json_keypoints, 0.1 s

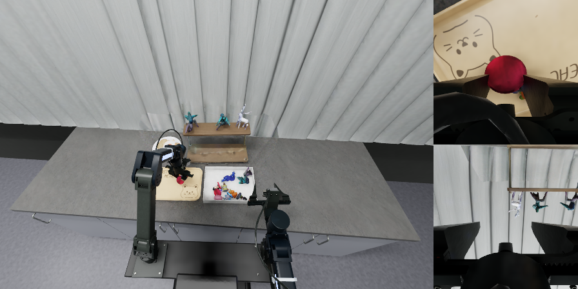R 244 -236 276, 100 3 -6, -3 100 -1, 84. L 385 189 63, -8 -1 -100, 40 92 -4, 38. Camera -107 -34 987, 63 2 -77, 2 -100 0
{"right": {"points": [124.0, -239.9, 283.7, 245.4, -287.9, 276.6, 242.0, -184.1, 275.7]}, "left": {"points": [395.4, 190.5, 182.7, 396.9, 215.6, 61.9, 374.0, 162.5, 64.4]}}

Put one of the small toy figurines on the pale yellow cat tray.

{"right": {"points": [123.9, -239.9, 283.7, 245.3, -288.0, 276.8, 242.0, -184.2, 275.8]}, "left": {"points": [394.9, 205.8, 174.9, 388.5, 213.8, 55.0, 382.0, 194.9, 55.7]}}
